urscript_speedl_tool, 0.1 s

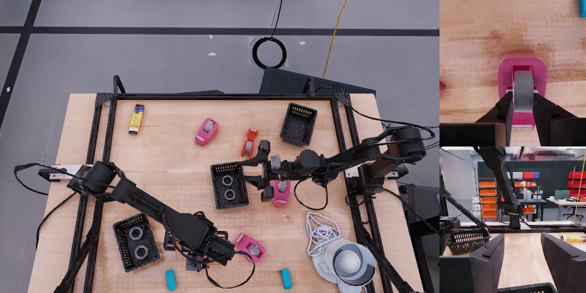R 84 869 302, -100 -4 -1, -1 0 100, 33. L -41 989 110, 1 100 0, -100 1 6, 18. Camera 1060, 2 92 40, 100 -3 0

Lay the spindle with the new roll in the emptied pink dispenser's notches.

speedl(in_tool([0.000, 0.000, 0.000, 0.00, 0.00, 0.00]), a=5) # right
rq_move(160) # right
speedl(in_tool([-0.001, 0.007, 0.026, -0.01, 0.01, -0.08]), a=5) # left
rq_move(255) # left
